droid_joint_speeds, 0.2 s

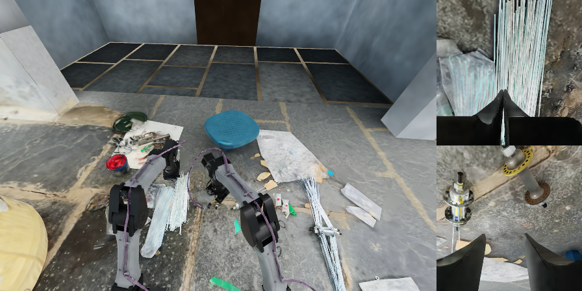R joints 30 125 112 -76 4 -111, 404 -67 114, 5 -4 -100, 63 78 0, 44. L joints -7 126 110 -56 -3 -11, 468 193 91, 32 2 -95, 7 -100 0, 0. Camera -44 -53 876, 70 2 -71, 3 -100 0

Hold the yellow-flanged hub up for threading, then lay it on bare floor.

[0.05, 0.08, 0.08, 0.00, -0.04, -0.09, 0.48, 0.00, 0.00, 0.00, 0.00, 0.00, 0.00, 1.00]
